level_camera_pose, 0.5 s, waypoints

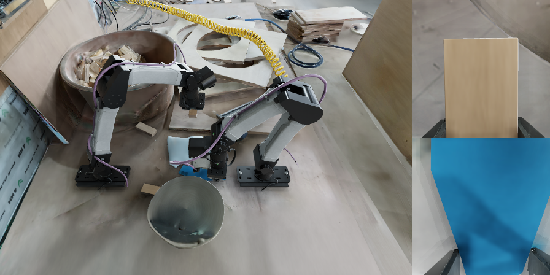R 40 771 442, -1 100 2, 10 -2 99, 37. L -57 687 732, 1 92 39, 100 1 -5, 34. Camera 793, 0 77 63, 100 0 0
R510693360499600502510498599037 L486672433501592539600501495034

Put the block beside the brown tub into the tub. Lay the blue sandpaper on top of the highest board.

R518677364497600497517504599000 L481646437509590543599498483000
